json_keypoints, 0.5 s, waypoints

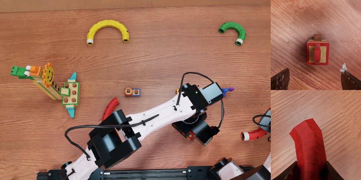R 182 -450 101, 40 -29 -87, -57 -82 1, 29. L 168 -162 82, -19 -18 -97, -66 75 -1, 59. Camera 19 24 908, 34 1 -94, -2 -100 -1
{"right": {"points": [134.1, -415.4, 205.3, 196.3, -430.0, 100.8, 168.2, -470.3, 101.2]}, "left": {"points": [190.9, -140.7, 198.3, 142.3, -132.4, 82.1, 194.4, -191.7, 82.8]}}

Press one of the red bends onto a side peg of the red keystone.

{"right": {"points": [134.1, -415.4, 205.3, 187.9, -442.0, 100.9, 176.5, -458.4, 101.1]}, "left": {"points": [178.0, -150.6, 129.3, 127.0, -138.0, 14.3, 179.2, -197.8, 12.0]}}
